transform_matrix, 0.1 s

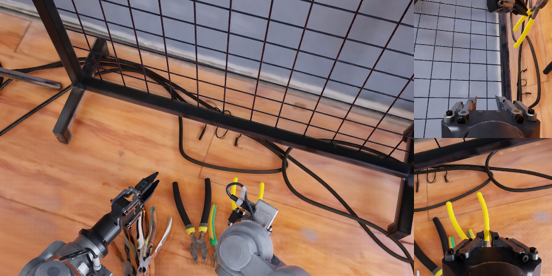R 443 -50 109, 46 -8 -88, -36 -93 -11, 9. L 464 169 218, 84 -51 -17, -18 2 -98, 34. Camera 122 15 1254, 40 5 -92, 12 -99 0
right matrix: 0.809 -0.363 0.462 0.443 -0.372 -0.925 -0.076 -0.050 0.455 -0.111 -0.884 0.109; gripper: 0.009
left matrix: -0.503 -0.184 0.845 0.464 -0.861 0.019 -0.509 0.169 0.077 -0.983 -0.168 0.218; gripper: 0.034

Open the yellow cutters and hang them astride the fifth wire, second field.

right matrix: 0.846 -0.211 0.489 0.459 -0.257 -0.966 0.029 -0.028 0.466 -0.151 -0.872 0.127; gripper: 0.000
left matrix: -0.527 -0.130 0.840 0.465 -0.850 0.082 -0.521 0.162 -0.001 -0.988 -0.154 0.220; gripper: 0.032
